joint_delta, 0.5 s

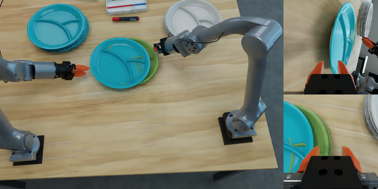R joints 40 108 -49 -4 -8 23, 366 -148 75, 53 26 -81, 28 -95 -12, 41. L joints -10 107 -26 -24 -46 -41, 284 176 78, 23 -78 -58, 16 -56 81, 27. Camera -260 -26 999, 41 -2 -91, -10 -99 -2

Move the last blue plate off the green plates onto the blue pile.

R500500500500500500501 L458574516364523450499
